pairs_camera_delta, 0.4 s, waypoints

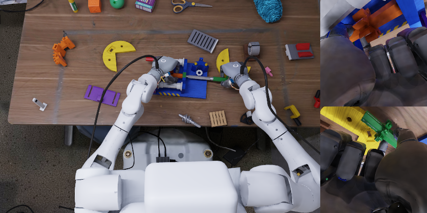R 278 -120 1325, -2 30 96, -13 95 -29, 17, tips -54 -155 227, -53 -179 227, -25 -142 130, -7 -150 124, 12 -154 121. L 74 -139 1331, 25 28 92, 7 -96 27, 17, tips -51 152 224, -52 178 226, -20 146 129, -1 148 123, 18 153 118. Camera 1279, 0 -29 -96

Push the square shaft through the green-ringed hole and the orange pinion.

R: position x=-9 y=-1 z=+0 rotation rx=+0.0 ry=+0.6 rz=+0.3 grip=-17 thumb thumb_x=+0 thumb_y=+0 thumb_z=+0 | L: position x=+1 y=-2 z=-1 rotation rx=+0.0 ry=+0.5 rz=+0.3 grip=-17 thumb thumb_x=+0 thumb_y=+0 thumb_z=+0 index index_x=+0 index_y=+0 index_z=+0
